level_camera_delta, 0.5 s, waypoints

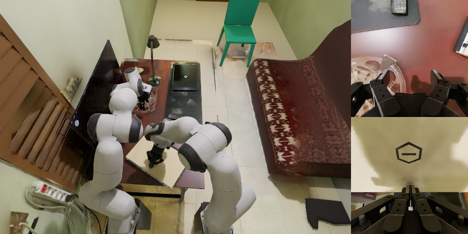R -164 1152 405, -39 71 -59, 83 0 -55, 2. L -226 1060 824, 15 99 -3, -21 0 -98, 70. Camera 1211, -1 83 56, 100 1 0

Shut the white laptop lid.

R507489502500499500515 L500500500500500500499
